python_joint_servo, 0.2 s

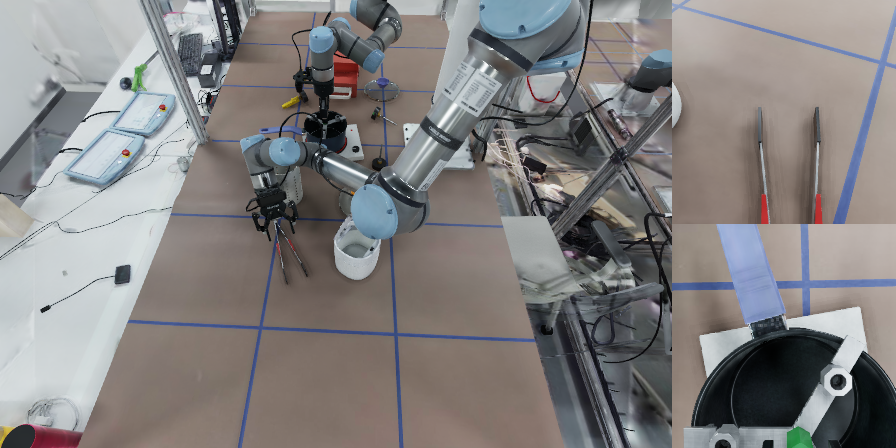R joints 32 -34 85 -102 112 66, 457 12 153, -2 -1 -100, -1 -100 1, 40. L joints -52 -126 -74 -66 -108 -145, 574 508 65, -25 55 -80, 91 41 0, 75. Camera 369 1119 1017, 3 -57 -82, -100 -4 0
right.servo_j([0.554, -0.587, 1.490, -1.788, 1.952, 1.158])
right.gripper.move(0.040)
left.servo_j([-0.905, -2.191, -1.286, -1.156, -1.879, -2.539])
left.gripper.move(0.075)

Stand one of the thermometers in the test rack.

right.servo_j([0.568, -0.645, 1.645, -1.868, 1.980, 0.837])
right.gripper.move(0.080)
